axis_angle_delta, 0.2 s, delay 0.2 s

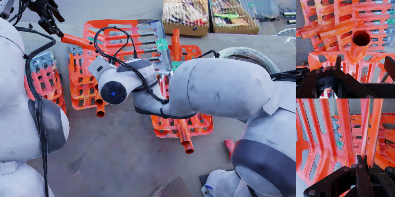R 549 83 241, 71 5 -70, -69 19 -70, 4. L 675 238 390, -1 -23 -97, 100 -4 0, 73. Camera 65 18 940, 41 -8 -91, -19 -98 0

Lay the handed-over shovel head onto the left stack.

right gripper: 0.0
left position: 0.1 -1.2 -5.5; rotation: -0.02 -0.76 -0.65 1.8; gripper: 6.3
